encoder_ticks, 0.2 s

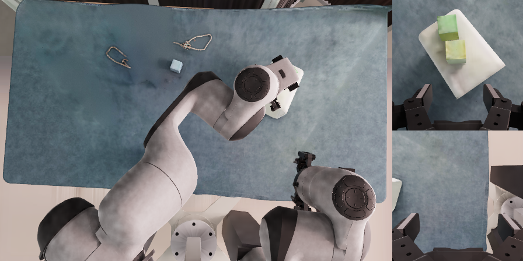R joints 1 -41 1 -153 -1 113 45, 332 -248 324, 1 -3 -100, -100 -2 -1, 85. L joints -18 22 -18 -106 0 146 -24, 584 -163 240, 21 -28 -94, -81 -58 -1, 58. Camera 365 20 1170, 8 1 -100, 12 -99 0
2055,1577,2058,304,2036,3330,2562,85,1847,2304,1846,847,2045,3709,1780,58

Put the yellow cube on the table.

2055,1577,2058,304,2036,3330,2562,85,1830,2330,1856,880,2057,3711,1750,58
